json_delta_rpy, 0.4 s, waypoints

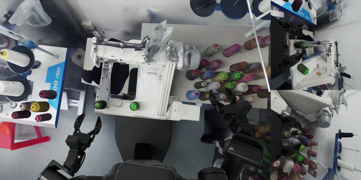R 353 -396 318, 79 16 -59, 19 -98 0, 66. L 210 275 346, 80 -14 -59, -17 -98 0, 75. Camera 296 3 1202, 7 5 -100, 1 -100 -5

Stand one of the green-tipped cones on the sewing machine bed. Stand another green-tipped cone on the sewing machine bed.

{"right": {"position": {"x": 22.4, "y": -90.0, "z": -33.2}, "rotation": {"roll": 0.4, "pitch": -0.6, "yaw": -13.2}, "grip": 0.62}, "left": {"position": {"x": -0.1, "y": 0.1, "z": -0.1}, "grip": 0.72}}
